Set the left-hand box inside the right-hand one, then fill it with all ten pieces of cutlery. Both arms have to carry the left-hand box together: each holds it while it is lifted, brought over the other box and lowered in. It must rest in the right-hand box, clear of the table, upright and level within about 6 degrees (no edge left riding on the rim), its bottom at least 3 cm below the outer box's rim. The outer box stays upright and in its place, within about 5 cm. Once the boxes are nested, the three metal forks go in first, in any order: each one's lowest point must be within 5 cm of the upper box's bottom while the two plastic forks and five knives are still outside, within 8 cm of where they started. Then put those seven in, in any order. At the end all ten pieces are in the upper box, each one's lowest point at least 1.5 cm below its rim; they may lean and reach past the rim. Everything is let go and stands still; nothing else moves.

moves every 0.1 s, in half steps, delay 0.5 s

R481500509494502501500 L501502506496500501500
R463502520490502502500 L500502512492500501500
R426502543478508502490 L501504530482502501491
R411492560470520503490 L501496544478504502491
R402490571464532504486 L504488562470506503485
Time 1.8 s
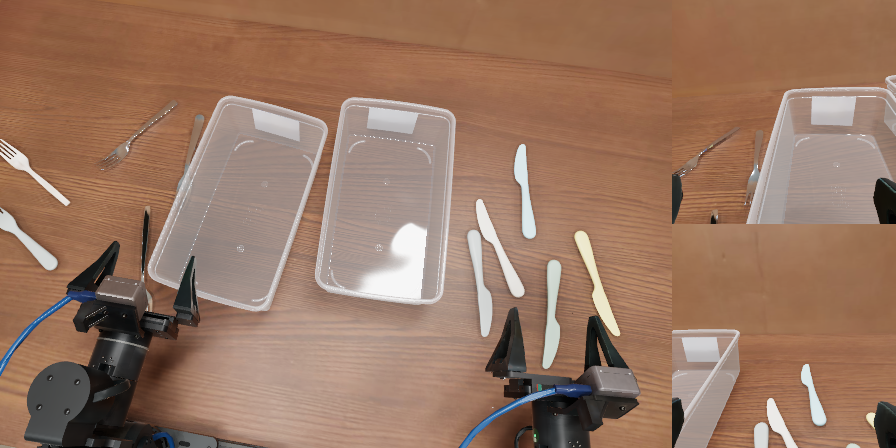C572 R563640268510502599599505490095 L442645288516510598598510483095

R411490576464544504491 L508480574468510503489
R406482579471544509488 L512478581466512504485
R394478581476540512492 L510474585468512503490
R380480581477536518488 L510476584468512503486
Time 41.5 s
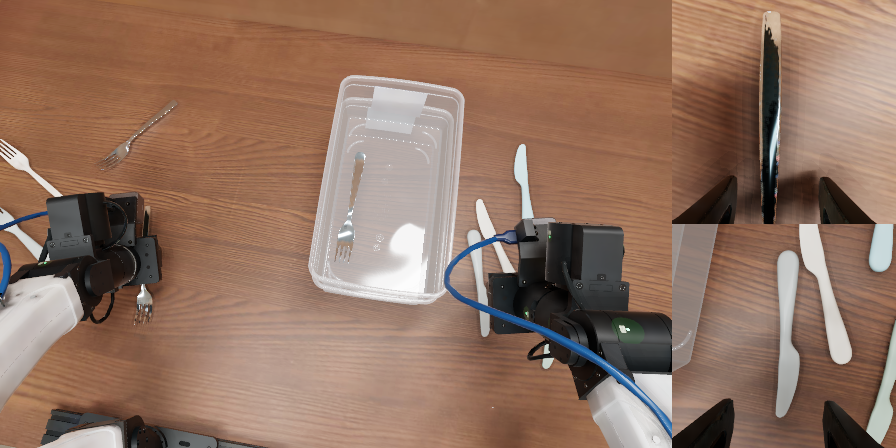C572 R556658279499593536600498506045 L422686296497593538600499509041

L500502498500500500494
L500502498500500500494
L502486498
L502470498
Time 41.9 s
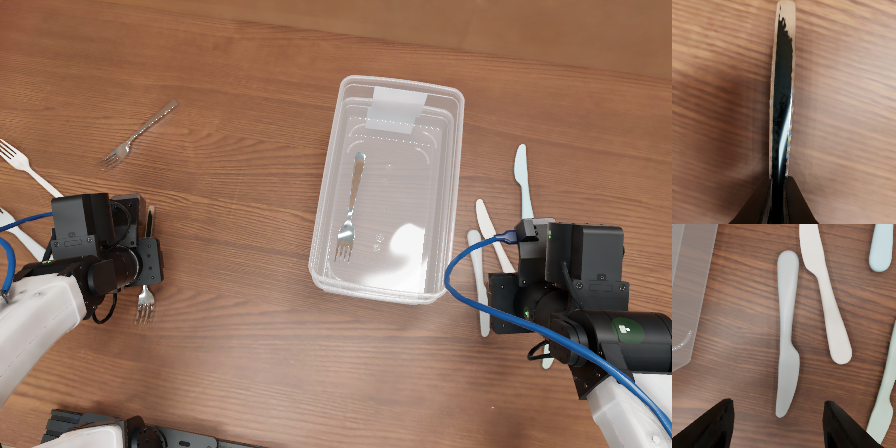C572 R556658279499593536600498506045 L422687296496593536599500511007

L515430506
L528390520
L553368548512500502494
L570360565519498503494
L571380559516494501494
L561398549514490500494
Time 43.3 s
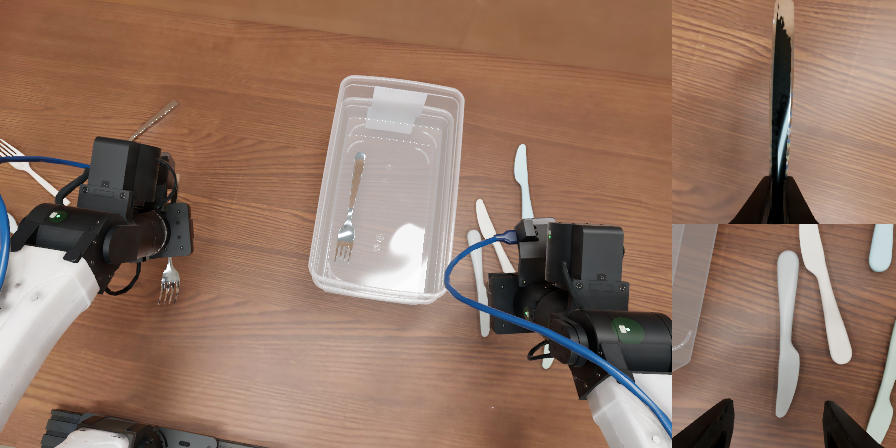C572 R556658279499593536600498506045 L440662300496594534600501509007

L500480512
L499488506
L498494502
L498496502
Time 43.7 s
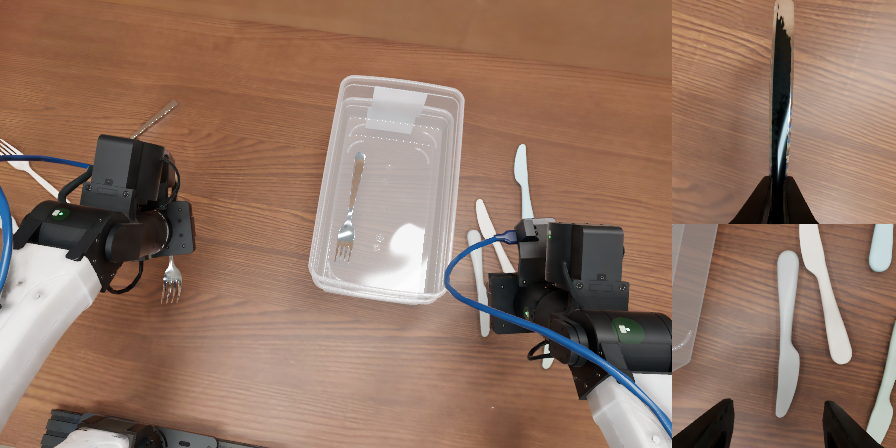C572 R556658279499593536600498506045 L440661300495594534599501511007

hold
hold
hold
L516490501
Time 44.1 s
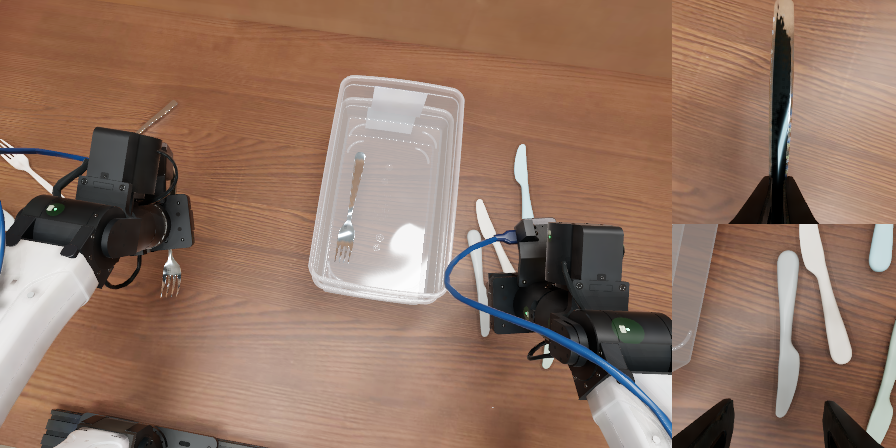C572 R556658279499593536600498506045 L440659302496593535599500511007

L531480505500504500494
L569458513502506500494
L599446520502508500494
L619436523502506500494
L624432524502504500494
L626436526502502500494
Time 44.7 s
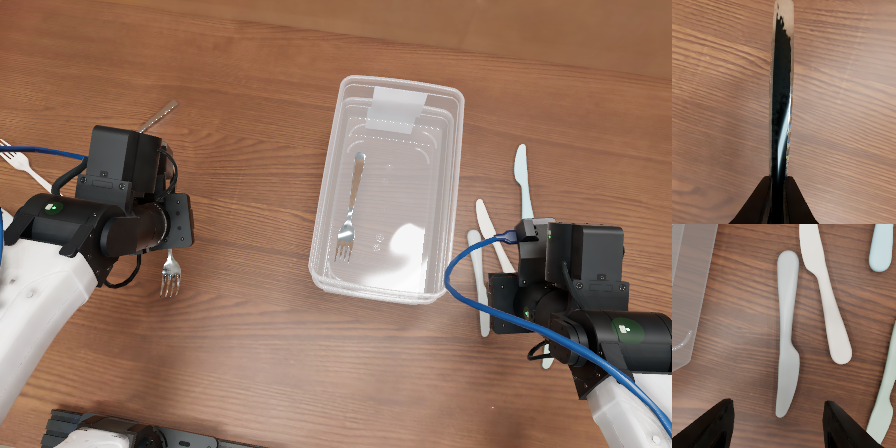C572 R556658279499593536600498506045 L442657302496593535600500509007

L628442527502502500494
L633456528502502502494
L635468528502502502494
L638486527502502502494
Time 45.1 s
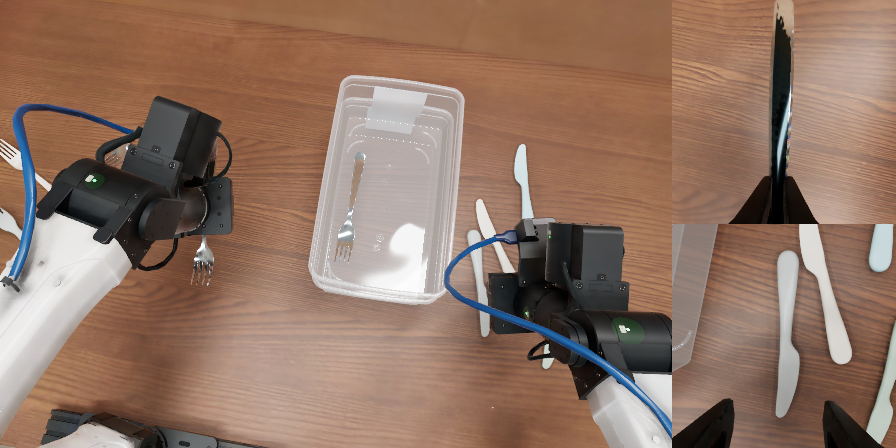C572 R556658279499593536600498506045 L461646305499594535600501500007

L640500527502504500494
L624522524502504502494
L607540521500504502494
L567574513499504504494
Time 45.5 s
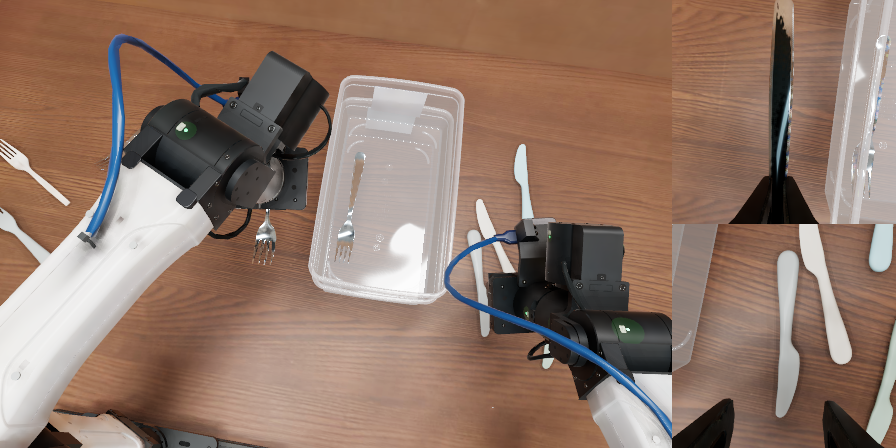C572 R556658279499593536600498506045 L484636309501593536600501494007

L542600509498506502494
L514626500499504504494
L496644487493504509494
L486628480493504509494
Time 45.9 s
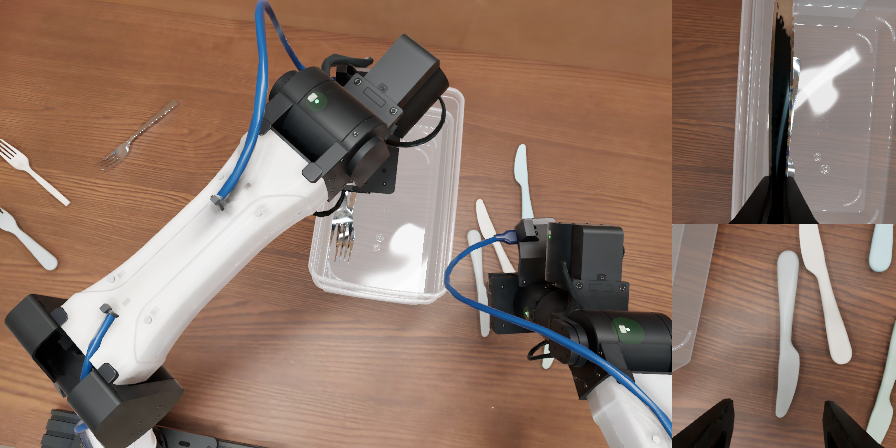C572 R556658279499593536600498506045 L507637313504593536599500489007

L489604484497504507494
L491574485499504504494
L491556483497504505494
L493536485497504507494
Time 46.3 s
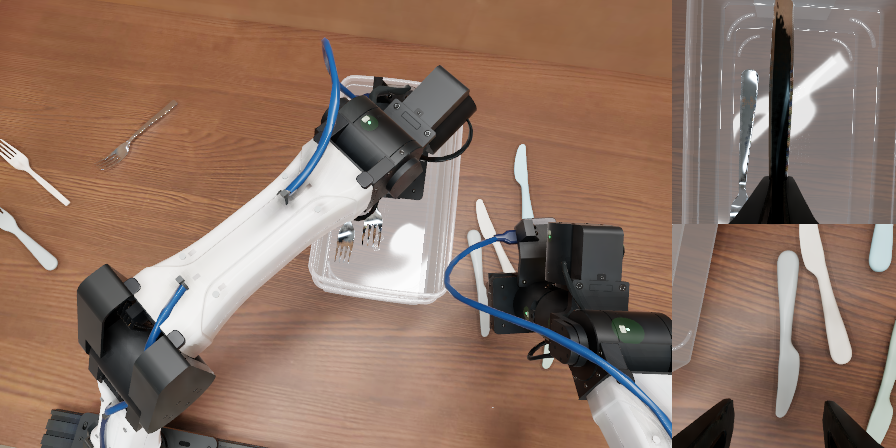C572 R556658279499593536600498506045 L513655316505593537599499488007

L494524487497504507494
L496520487497504505494
L496520487497504505494
L496520487497504505494
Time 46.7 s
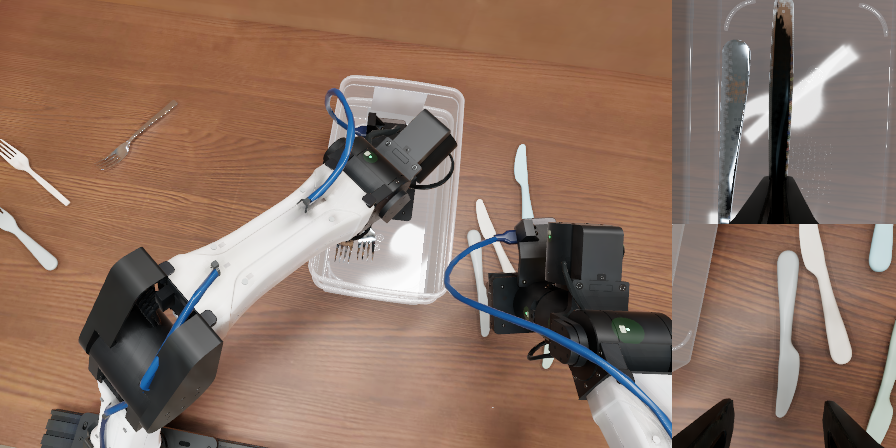C572 R556658279499593536600498506045 L512668316505593537599500488007

L496520487497504505494
L496516488499504504494
L499510492
L497504496
hold
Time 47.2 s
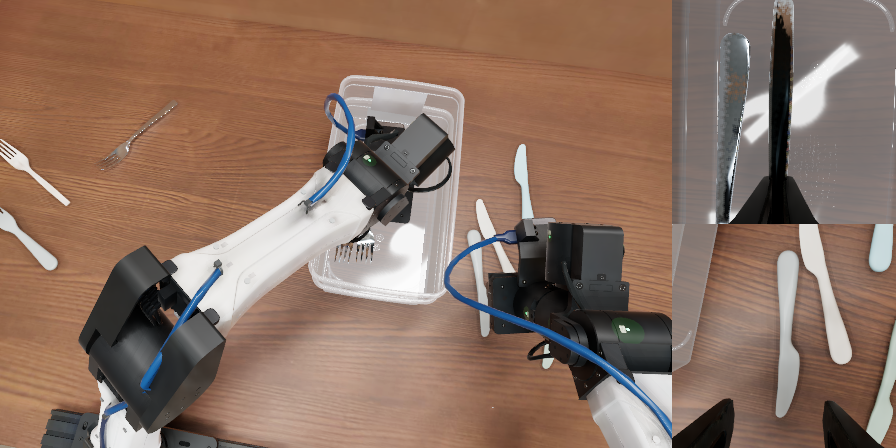C572 R556658279499593536600498506045 L512669316505593537599500487007

hold
L498496502
L498496502
hold
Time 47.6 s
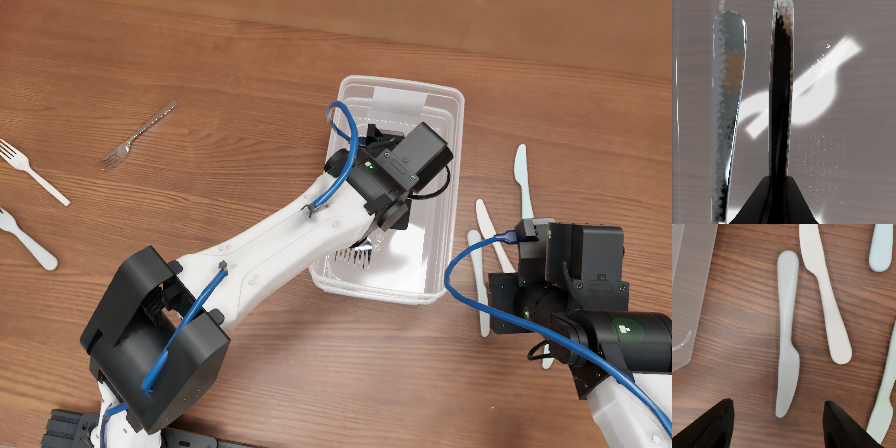C572 R556658279499593536600498506045 L512671314504593535599501486007

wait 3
L500496500500500500526
L500494500500500500526
L502474502500500500518
L504454501
L511402504
L518356511505502493500
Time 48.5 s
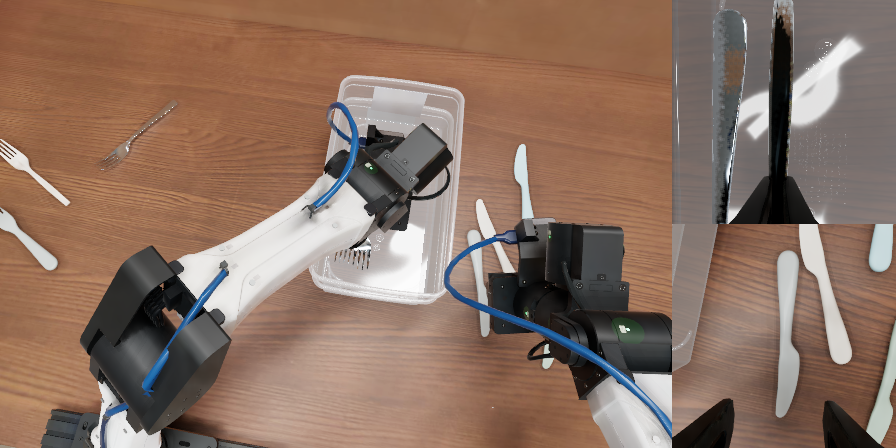C572 R556658279499593536600498506045 L511671314503593536599502485014

L519332515509506490500
L515332516508510488500
L483372519507514491500
L458414527503514493500
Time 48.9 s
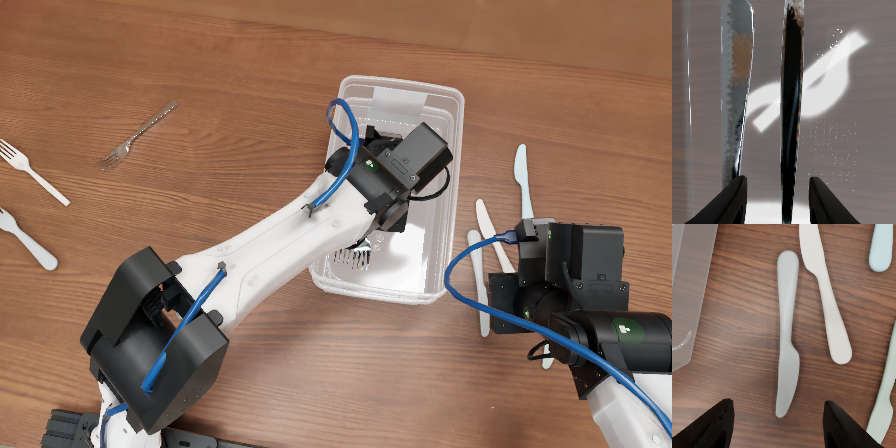C572 R556658279499593536600498506045 L510667312500595532599505485032

L408466534496516499505
L375474543499518496505
L355484543501520494500
L352496537499524496500
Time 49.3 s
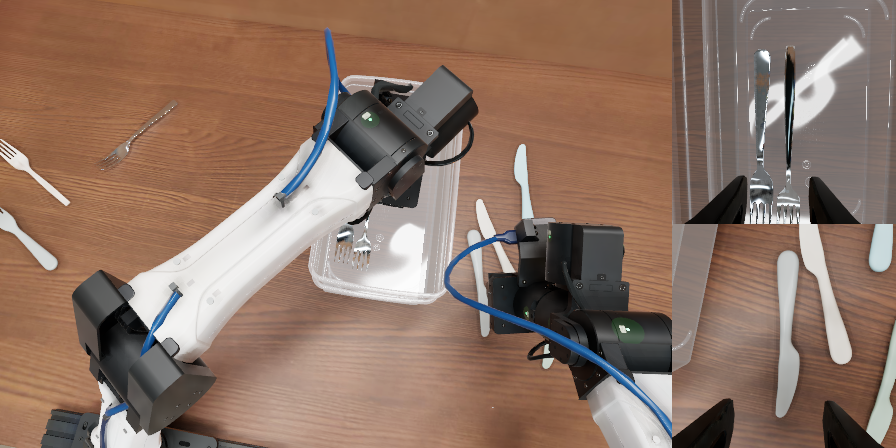C572 R556658279499593536600498506045 L511640314505593537598502482032

L358516534495530497500
L363530531493536497500
L368540532495538497505
L371540532497540494505
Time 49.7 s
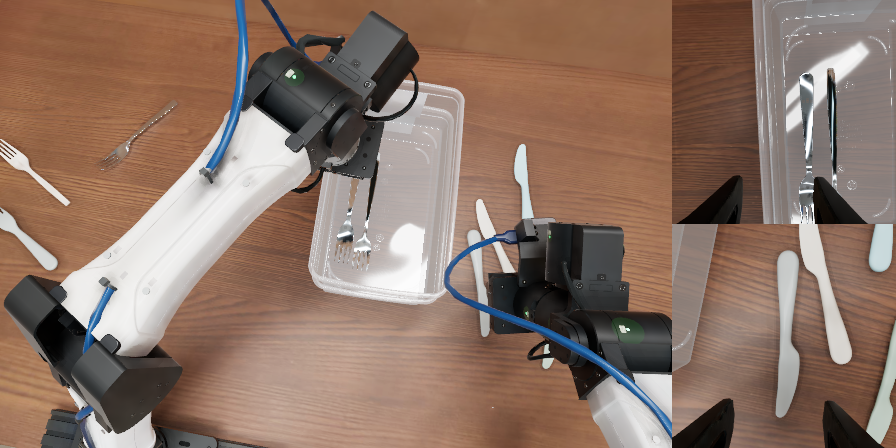C572 R556658279499593536600498506045 L491637322505593537598503478036

L374538533499540494500
L374538535499542494500
L375546539499542494500
L375562543497542492500
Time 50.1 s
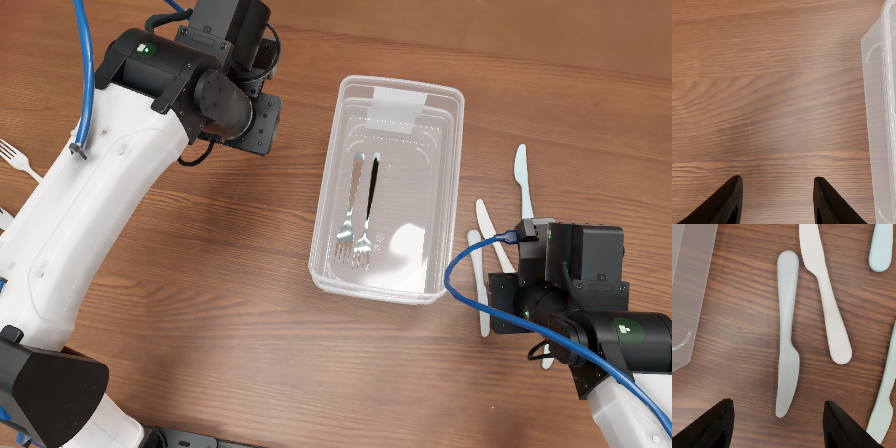C572 R556658279499593536600498506045 L464642329507594535596504471038

L377560551499540492500
L377548555503540491500
L395536550505536491505
L410534545507534491505
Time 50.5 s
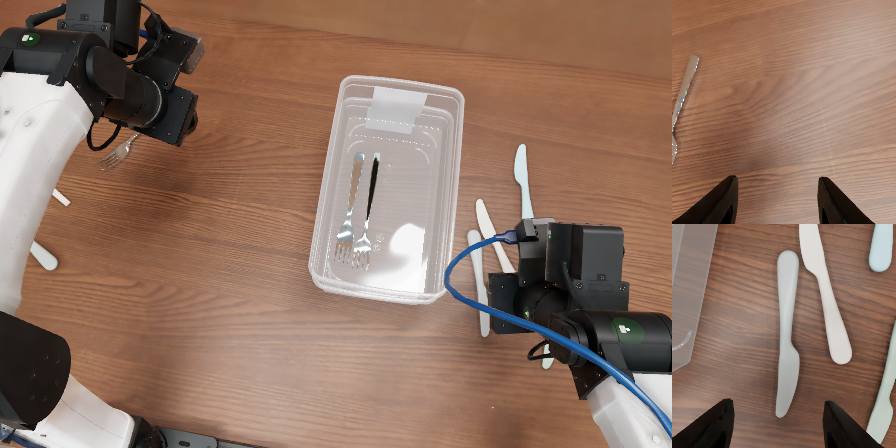C572 R556658279499593536600498506045 L438647334511594533591504459040

L443526534505528491500
L466518528504522489500
L489508520504514489500
L503506516504510489500
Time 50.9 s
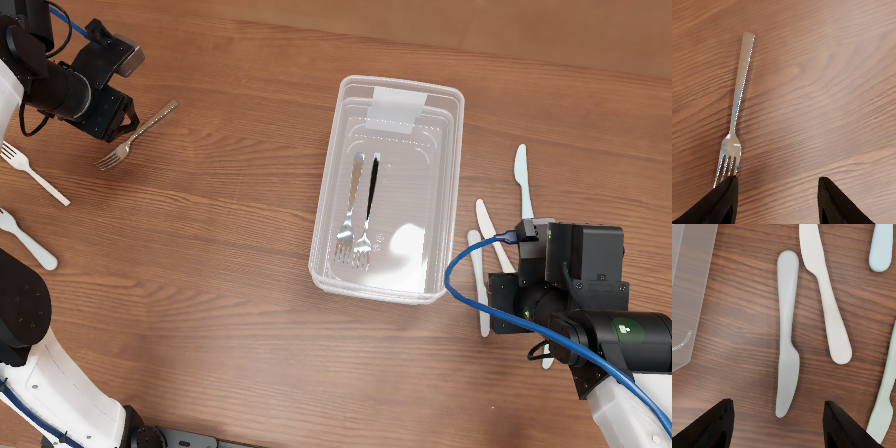C572 R556658279499593536600498506045 L414656341515595528585502447042

L508506511502506489500
L508506509502504489500
L508508509502502489500
L508508509500502490500
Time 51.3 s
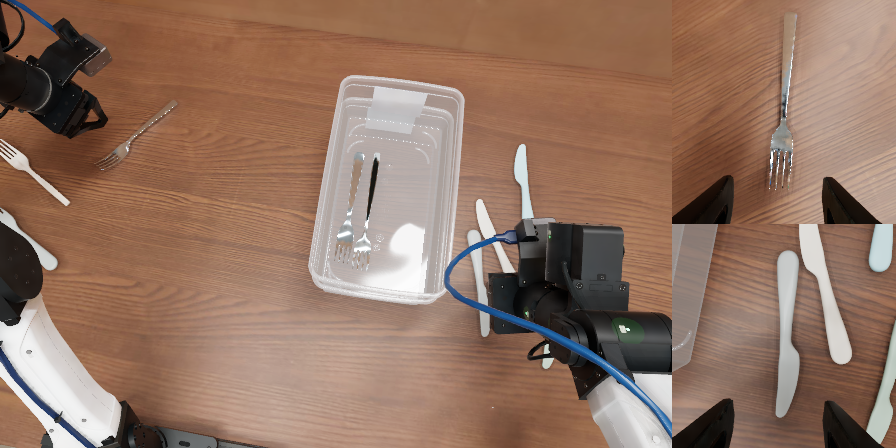C572 R556658279499593536600498506045 L404659345518595527579502439045

L503508508501500492500
L501506504499500494500
hold
hold
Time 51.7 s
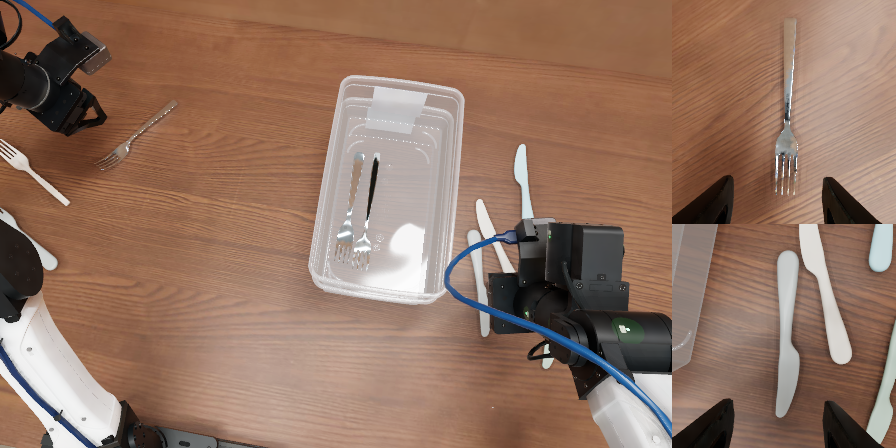C572 R556658279499593536600498506045 L405659345520594527578502437045

hold
hold
hold
L507522503
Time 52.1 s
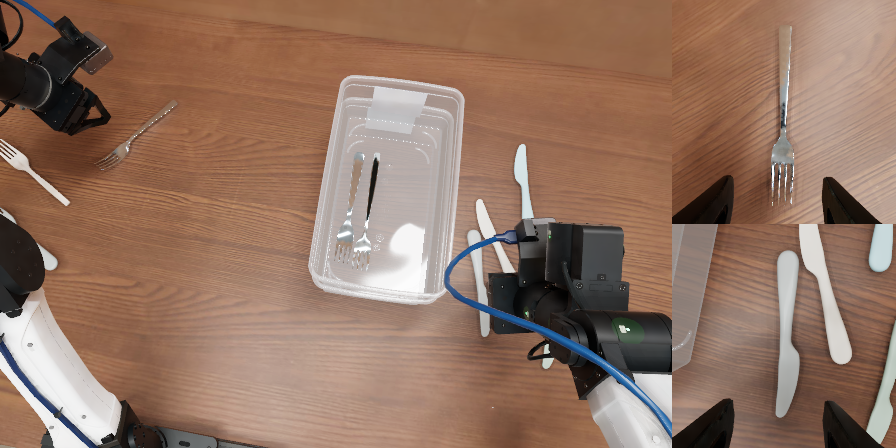C572 R556658279499593536600498506045 L405660346523593527578499437045

L511542506
L526592510
L538630508493500497500
L546638507489500498500
L549632504487498496500
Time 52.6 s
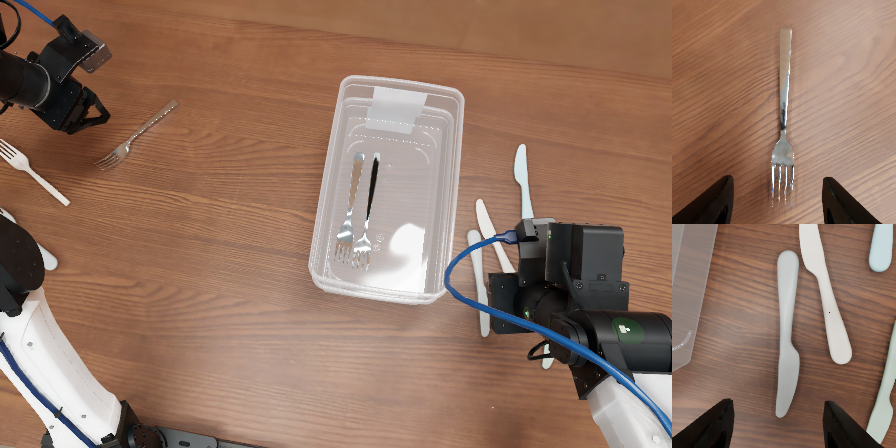C572 R556658279499593536600498506045 L405660347523593528578500437045

L536598500489496498500
L524570496492496499500
L515540493494496499500
L511526492494496501500
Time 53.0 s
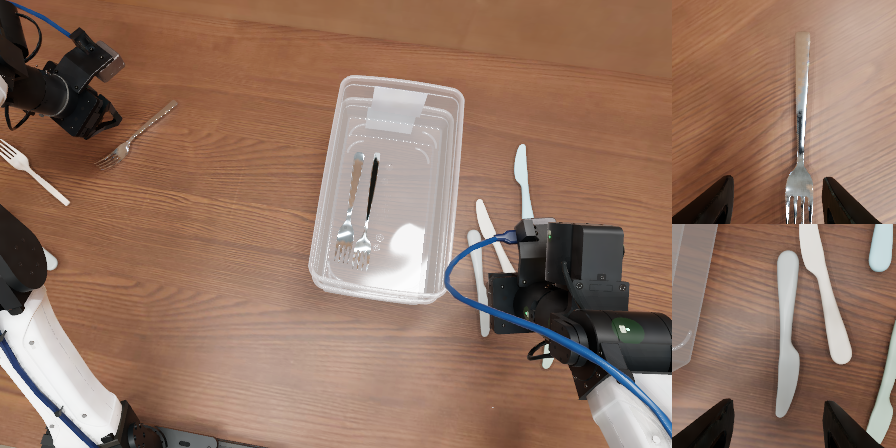C572 R556658279499593536600498506045 L407675351523592531577503436045

L512520488492496501500
L512520488494498501500
L512520490494498501500
L512520488494498501500
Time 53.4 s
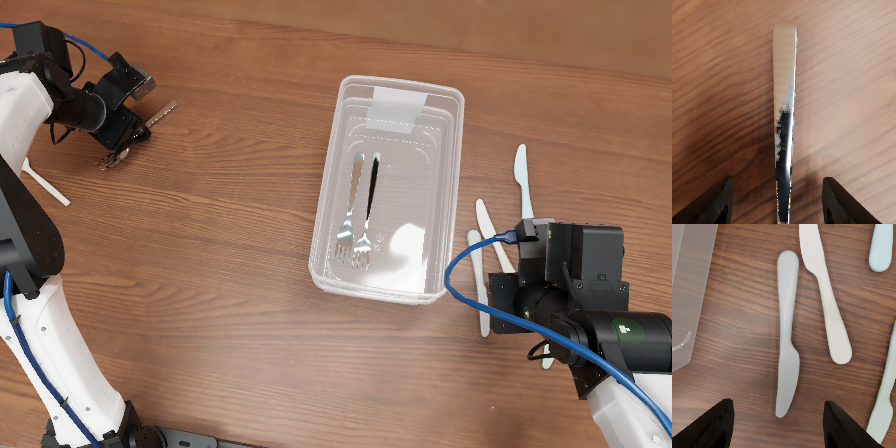C572 R556658279499593536600498506045 L411686353524592530577501436045

L509516490494498501460
L503510493496498501460
L503508491496498501478
L503508491496500501493
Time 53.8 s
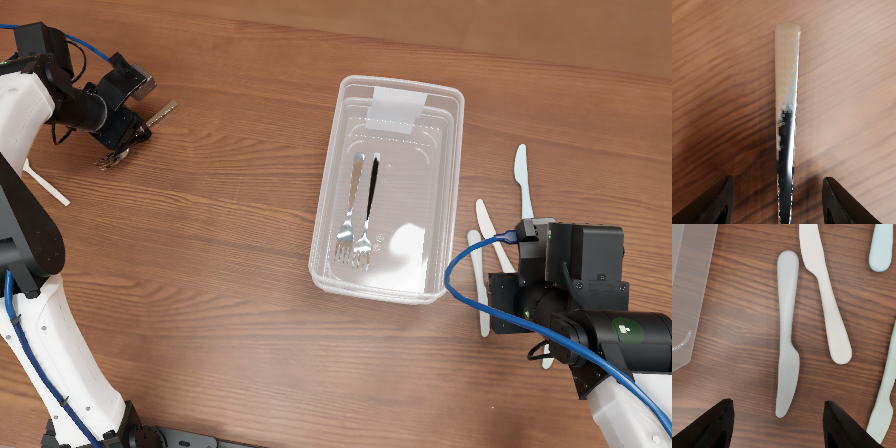C572 R556658279499593536600498506045 L411687353524592530577500436045

L503508491496500501493
L503508491496500501493
L505486491
L505464491
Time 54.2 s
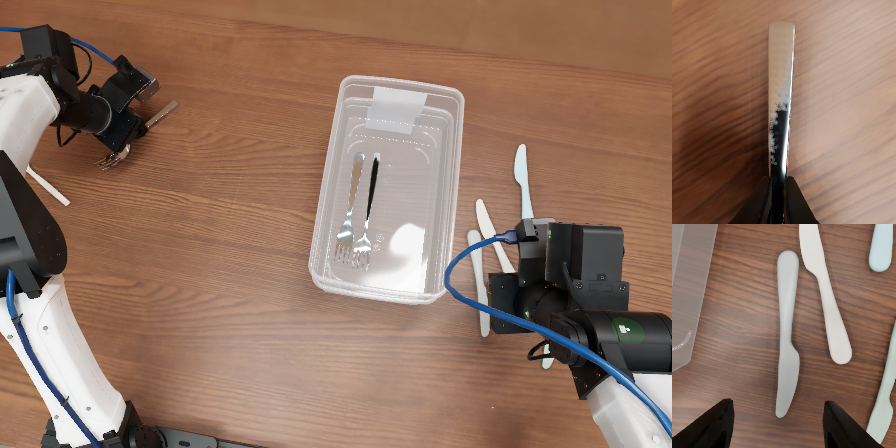C572 R556658279499593536600498506045 L412687353524593529578500437008

L527426481
L545388478
L565372477511500504493
L576364481519500503493
L559382488519498503493
L538408496516496501493
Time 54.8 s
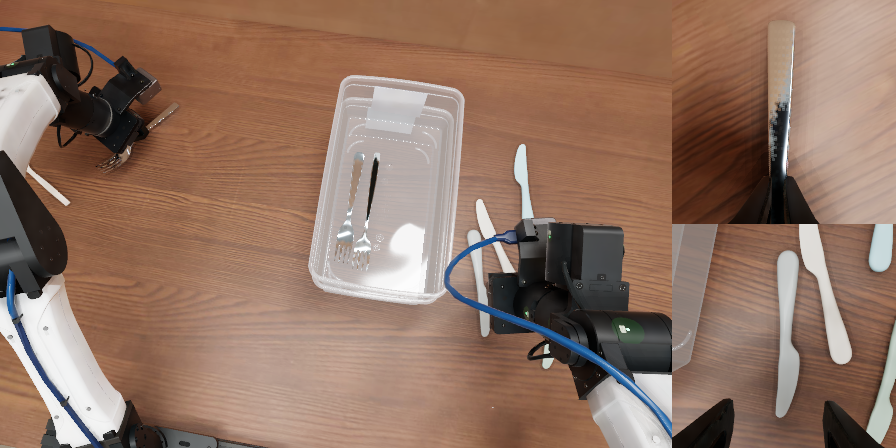C572 R556658279499593536600498506045 L414687349525594524578495437008

L511434504514494500493
L497448509512494500493
L492448513514496502493
L492446515516498501493
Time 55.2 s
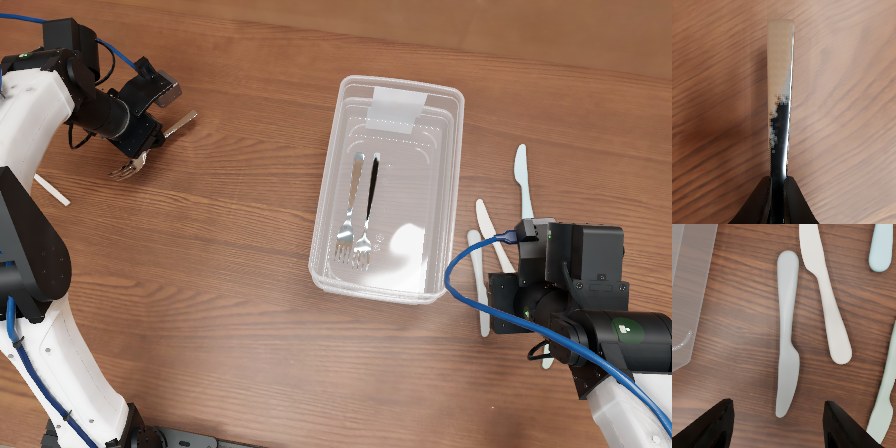C572 R556658279499593536600498506045 L427675342524595521576495435008

L495444517516500501493
L495442519516500501493
L495446519516500499493
L495460517512500500493
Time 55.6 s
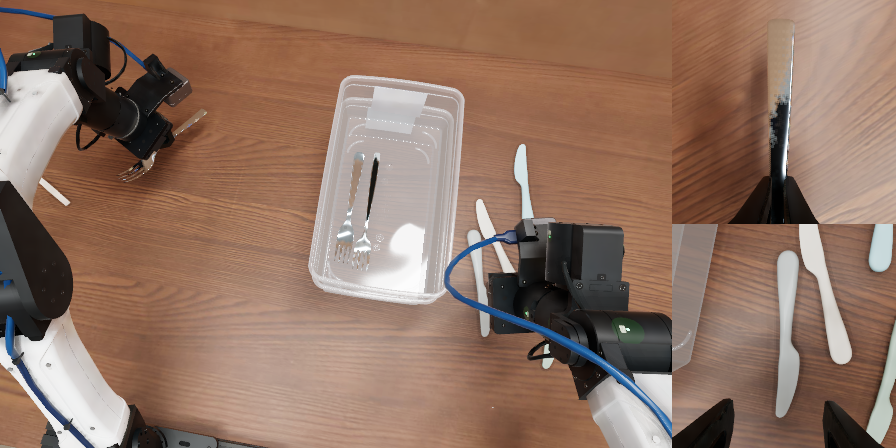C572 R556658279499593536600498506045 L429674340523595521578495437008

L496478515508500499493
L498488511
L499494506
L501496506
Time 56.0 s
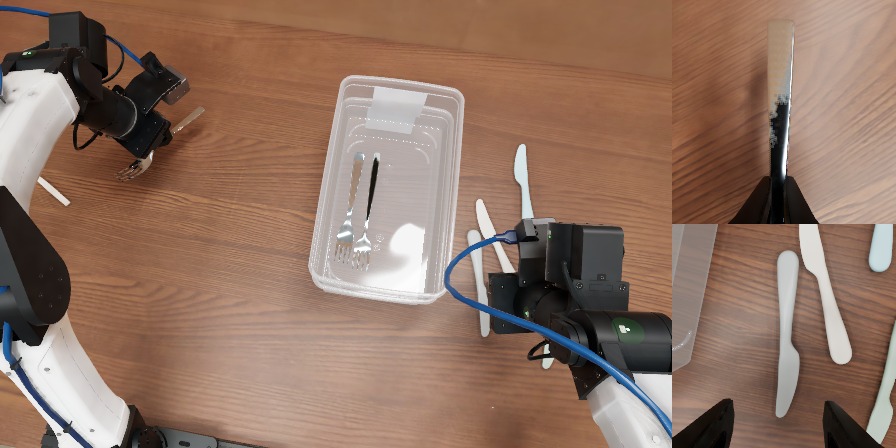C572 R556658279499593536600498506045 L429670341523594524578497437008

L503498504
hold
hold
hold
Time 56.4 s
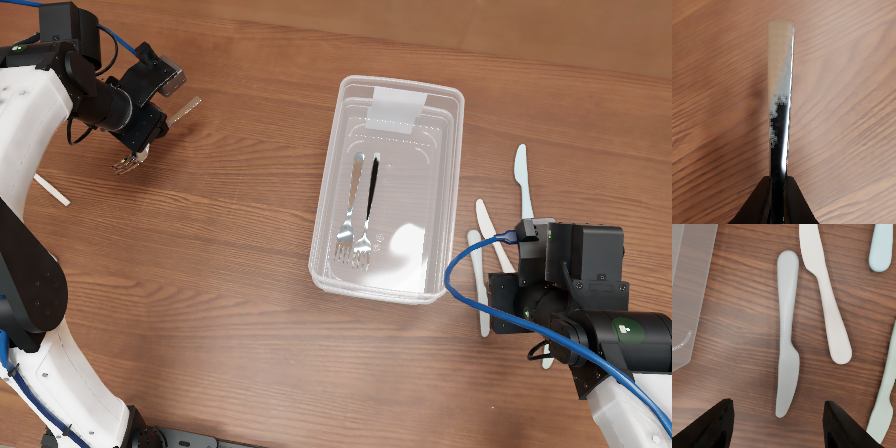C572 R556658279499593536600498506045 L429667342523594527578499437008

hold
L500504500
hold
hold
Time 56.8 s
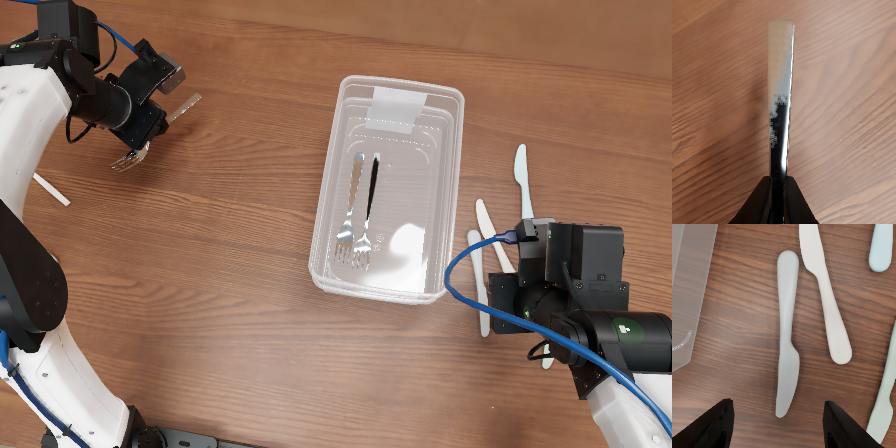C572 R556658279499593536600498506045 L429666343523593527578499437008

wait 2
L515494493500498500493
L533484488500494500493
L568460472500488500493
L608436457498482502493
L631422446498476502493
L632422439494470503493
L621434435492464503493
L614438442492462503493
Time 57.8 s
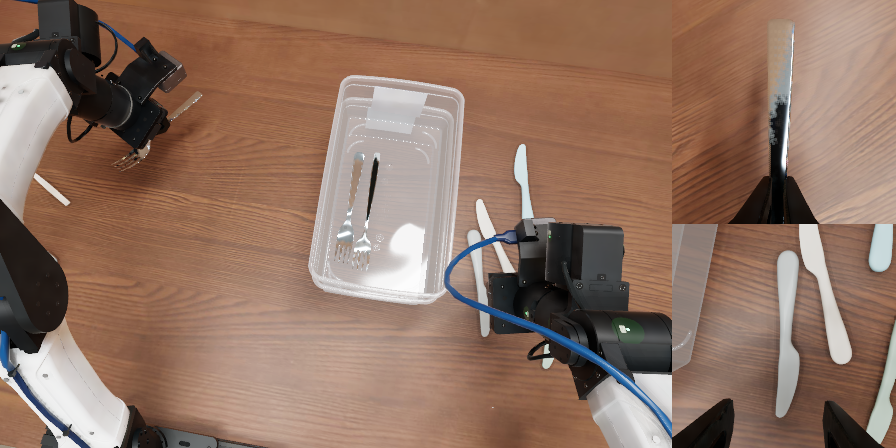C572 R556658279499593536600498506045 L432665342524593528579499438007

L616432452497460505493
L617426458503460504493
L621438459505460503493
L623458457503458506493
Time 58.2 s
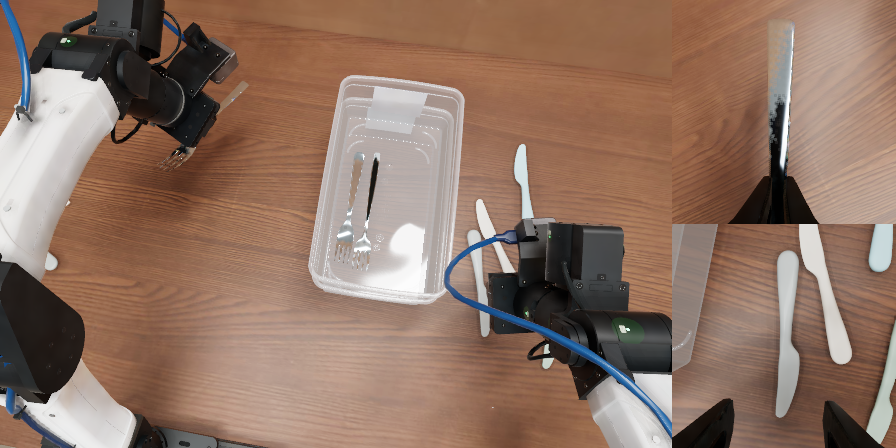C572 R556658279499593536600498506045 L458650334522593530582499442007

L627486458501458506493
L630516462497456509493
L618542466496458511493
L607550474498458511493
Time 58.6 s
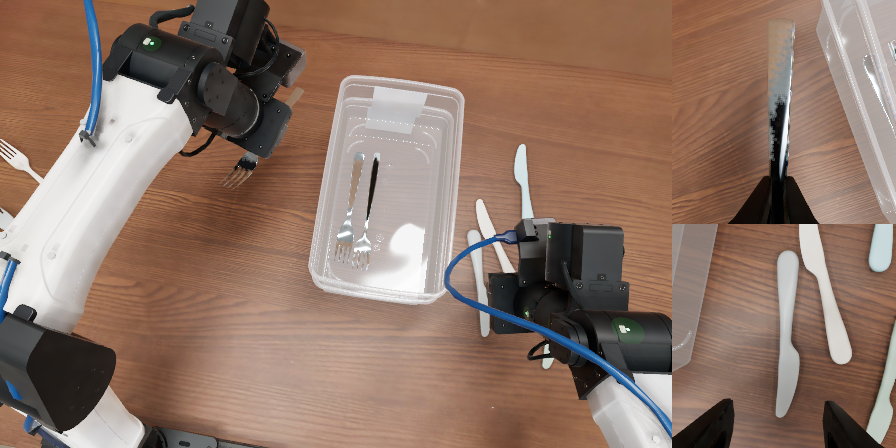C572 R556658279499593536600498506045 L482638325520593531588498452007

L571576486501460508493
L542600497503460508493
L506634501502466512493
L484660501497472517493
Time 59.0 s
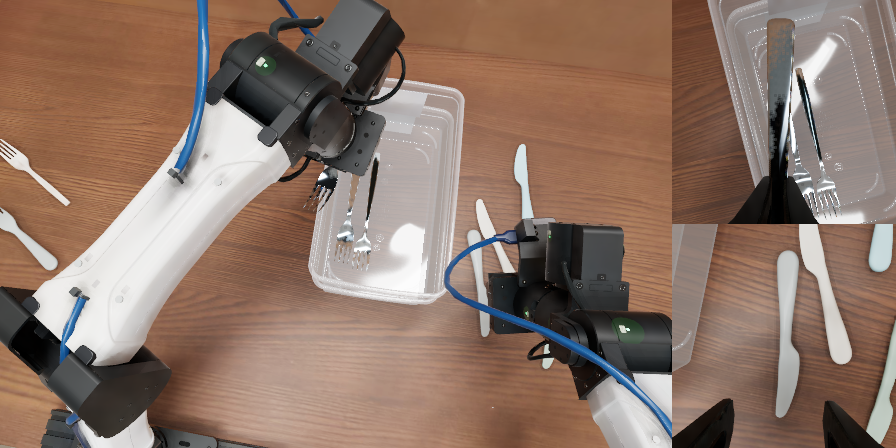C572 R556658279499593536600498506045 L507633316516593533593497463007

L475656494497480517493
L474634492498488514493
L476600490500492514493
L476574488500494514493
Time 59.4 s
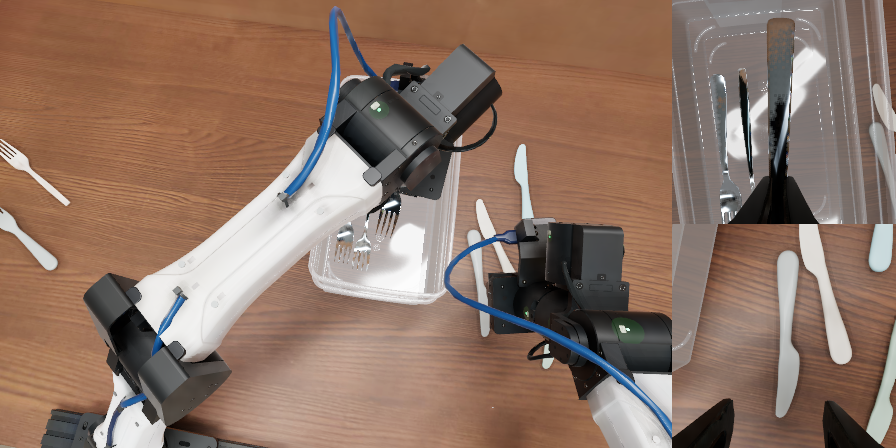C572 R556658279499593536600498506045 L520644315514592536597495477007

L478550491500496514493
L480538491500496514493
L481530493500496512493
L481530493500496512493
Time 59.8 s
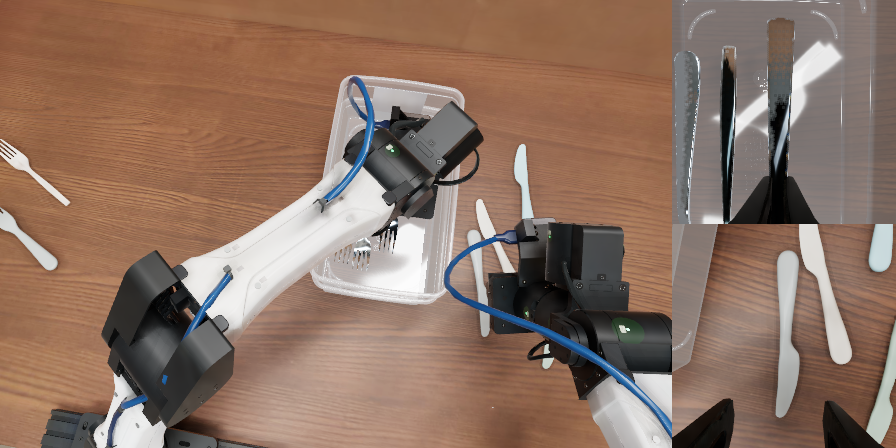C572 R556658279499593536600498506045 L520665315510593535599496483007

L483530493500496512493
L480530491500496512493
L485526492500498512493
L489518496501498508493
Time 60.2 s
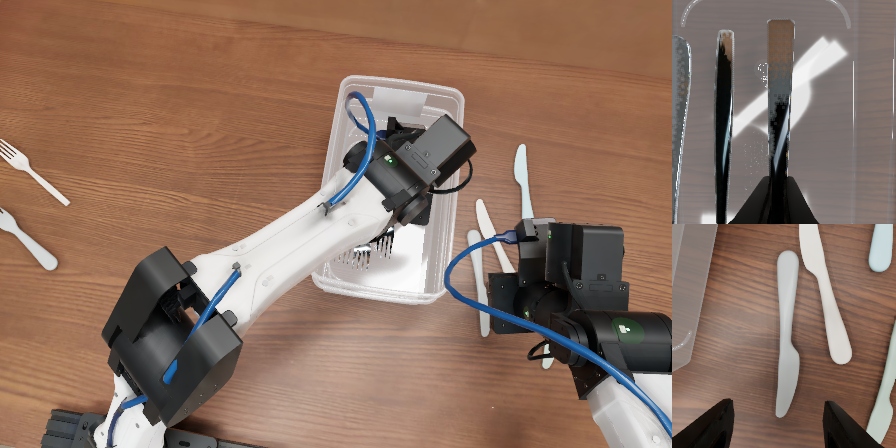C572 R556658279499593536600498506045 L519667315509593535599496484007

L496512499
L496512499
L498508500
L500506500
L500504500
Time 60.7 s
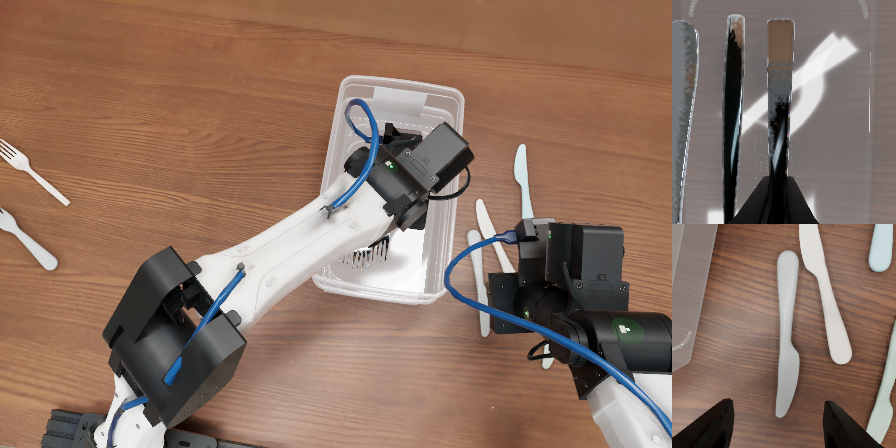C572 R556658279499593536600498506045 L517670314505593536599500485007

hold
hold
hold
R499520508 L502498500498500500525
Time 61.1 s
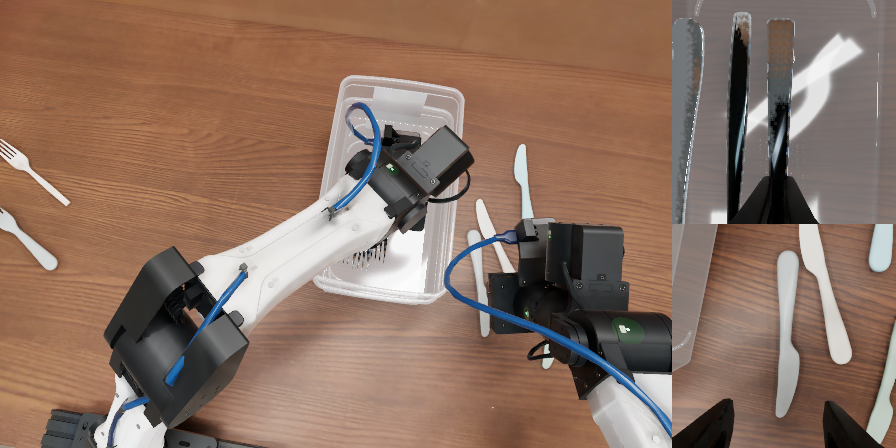C572 R556658279499593536600498506045 L517671314504593536599502486007

R498540514500502500500 L500498500498500500525
R498590525498504500500 L502476500500500500518
R496630527494506501500 L502452502
R498638523490506502500 L507400505
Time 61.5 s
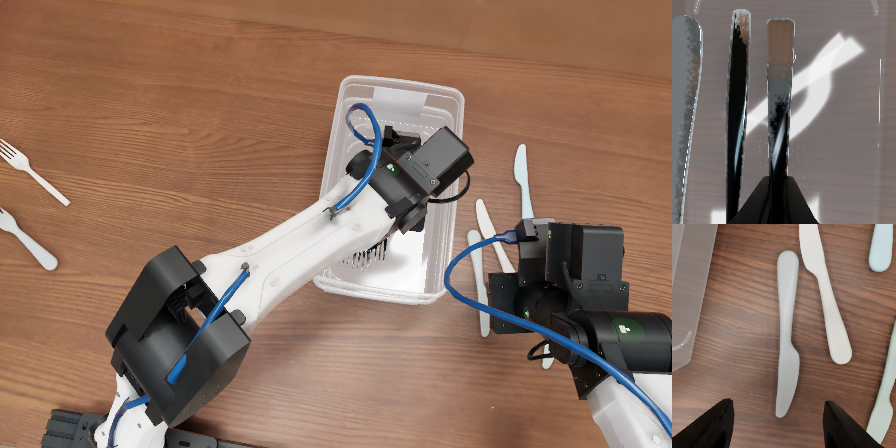C572 R556658279499593536600498506045 L517671314503593536599502486007

R498624514488506500500 L514354510505498493500
R497586509492504499500 L512332512509490490500
R496562503494502499500 L511334514510482488500
R495536497 L479378510507476493500
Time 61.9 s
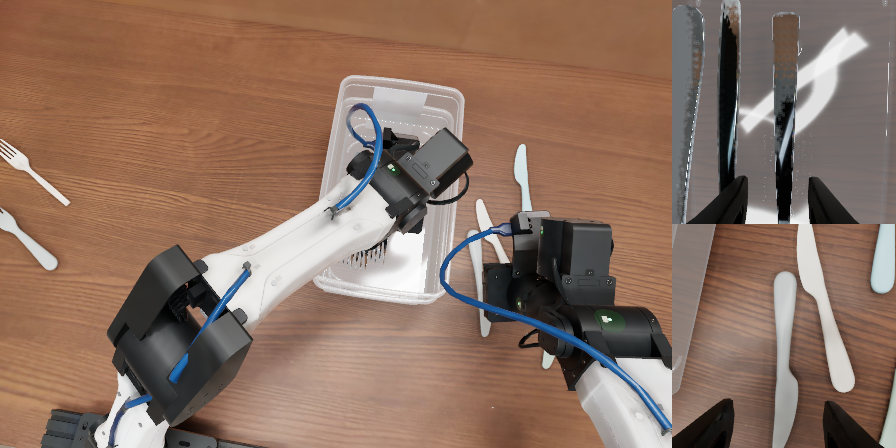C572 R556668286500591541600498504045 L515671312501594534599505486031

R495522493 L452414506507474493500
R494514491 L405454500505472495505
R495512493 L363464495505472495505
R495512493 L330458490507470495500
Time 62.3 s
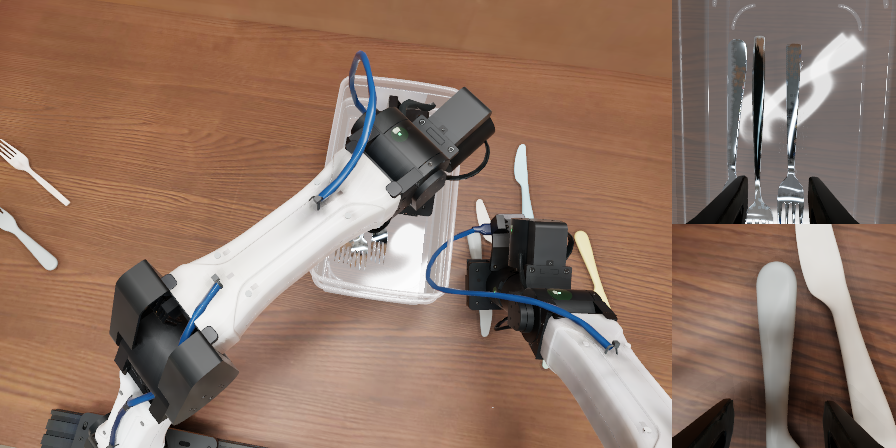C572 R557684290500592538600499502045 L515646312500594534599504489031

R495510493 L323454487509470492500
R495506495498500500460 L329470482509470494500
R498502498498500500460 L333490481506470497500
R498502498498500500478 L334506479504472499500
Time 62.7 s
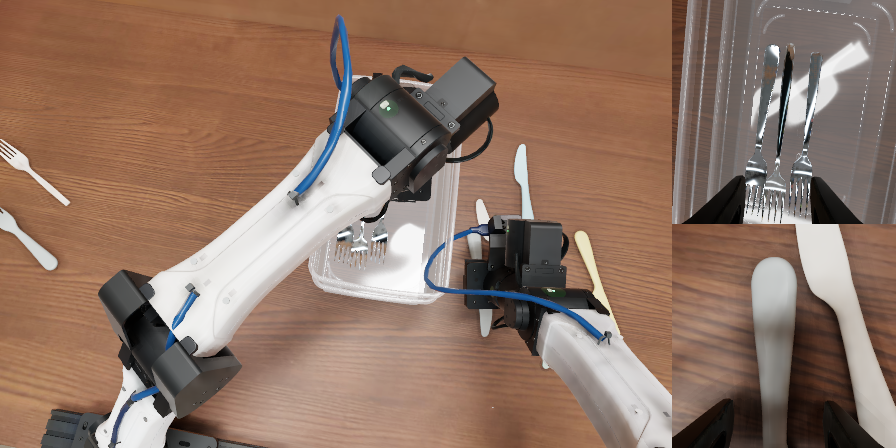C572 R557686290500593538600499502045 L505642312495595532600505501035

R500500498498500500488 L336512479504472499500
R500500498498500500488 L338514477504474499505
R500500500498500500488 L342514478506474497505
R500488500 L344516476504476497500
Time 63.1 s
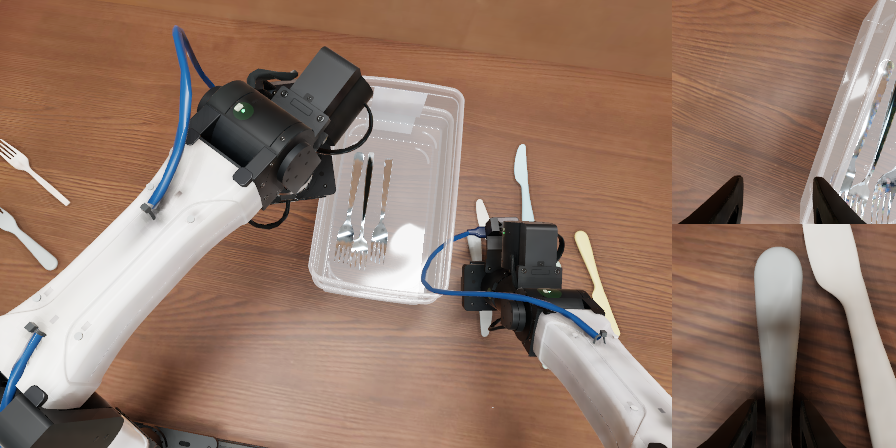C572 R556687289500593537600499502013 L476640310490594533598503520035

R500474500 L348520475504476497500
R499450504 L350522475502478498500
R499430506 L352522474502480498500
R501426516510500500490 L354522476502480498500
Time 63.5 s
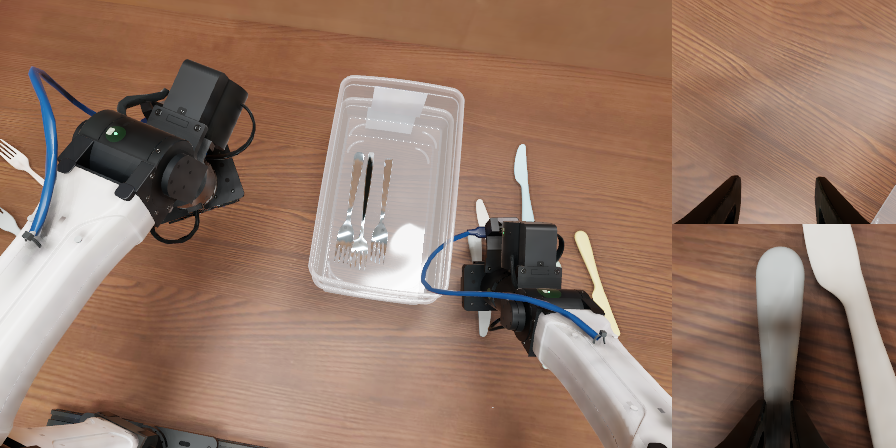C572 R556687289501593537600499502013 L448645308483593532591503540040

R501428530516500499490 L356522475504482497500
R501442530516500499490 L358524477504482497505
R500456524514500500490 L358530477502482498505
R500462522514500500490 L379534482497486496500
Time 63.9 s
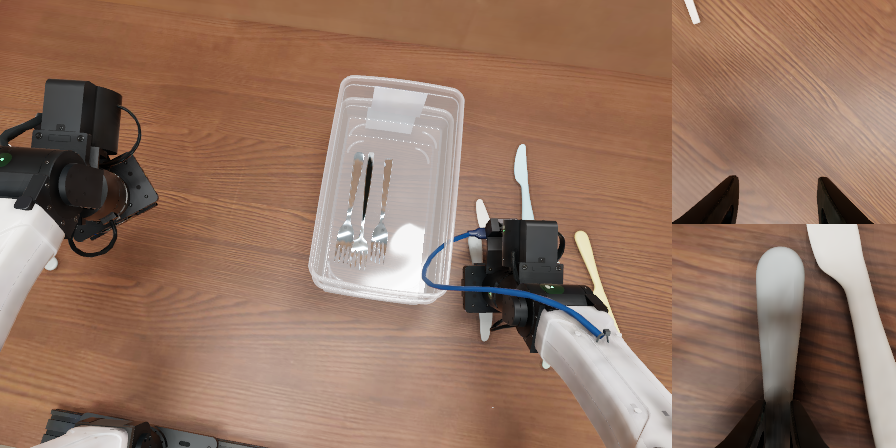C572 R556685285500596529600499502013 L420651305477593527581503558040

R501464520512500500490 L398532483497488494500
R501464520512500500490 L430516494501496496500
R501464520512500500490 L448498505506498499500
R501468520512500500490 L472482515508504501500
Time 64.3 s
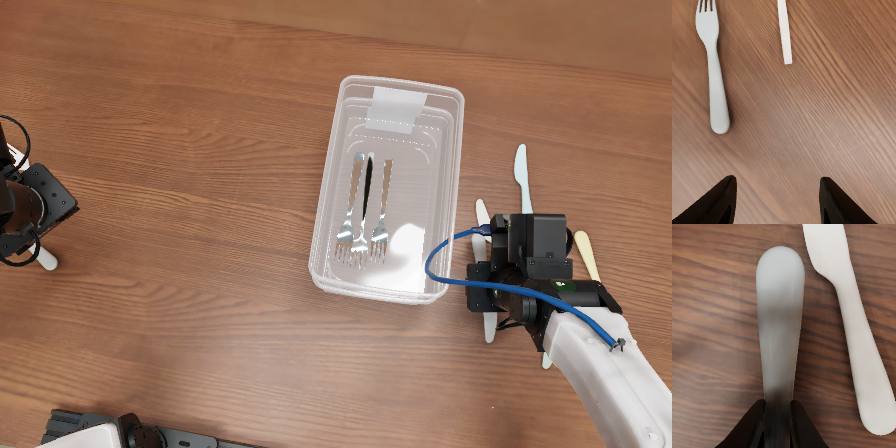C572 R556681286500595531600499502013 L393655302471592525569502573044

R500482512506500499490 L485476519510504500500
R501494504 L491476518510504500500
L490478516508504501500
L490478514509504503500
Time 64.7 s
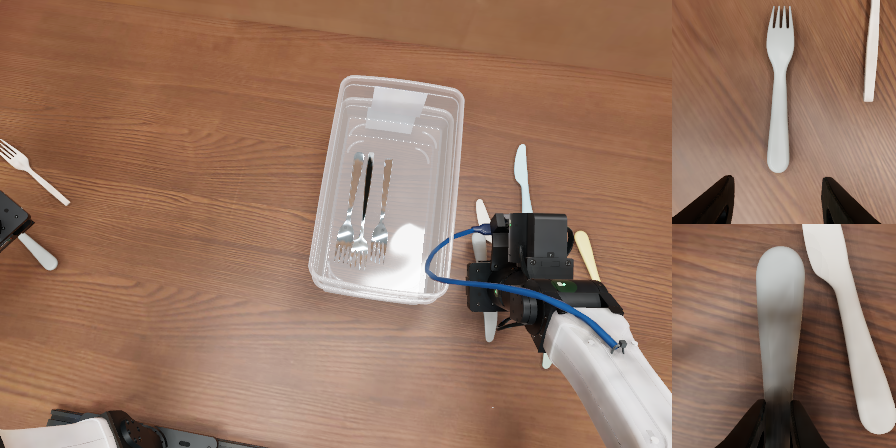C572 R556678288500594533600499502013 L379663297471594518562504578044

L490478514509504503500
L493482509506502501500
L495486507
L499490504
